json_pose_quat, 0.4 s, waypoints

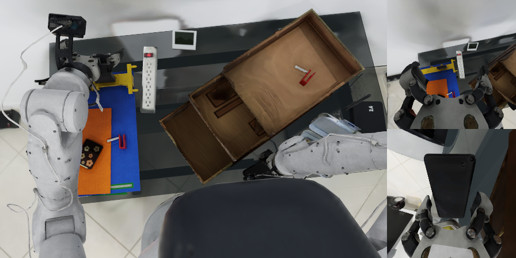R 232 -234 8, -6 13 -99, 92 39 0, 98. L 556 230 366, 79 -15 -59, -19 -98 0, 120. Camera 185 28 1056, 20 -2 -98, -11 -99 0
{"right": {"position": [0.232, -0.234, 0.008], "rotation": [0.062, -0.552, -0.831, -0.040], "gripper": 0.098}, "left": {"position": [0.556, 0.230, 0.366], "rotation": [0.042, 0.887, -0.086, 0.451], "gripper": 0.120}}

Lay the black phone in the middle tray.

{"right": {"position": [0.232, -0.235, 0.005], "rotation": [0.062, -0.555, -0.829, -0.038], "gripper": 0.099}}
